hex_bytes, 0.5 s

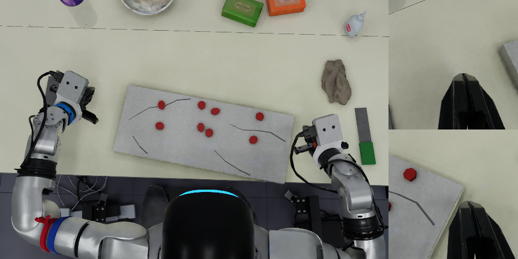R 261 855 174, -22 66 71, 96 2 28, 0. L -246 861 270, 31 67 67, 89 5 -46, 0. Camera 921, 0 98 20, 100 0 0

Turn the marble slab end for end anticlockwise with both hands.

6CC5566F494E8106FBFFD97D9A797369874995EFFF
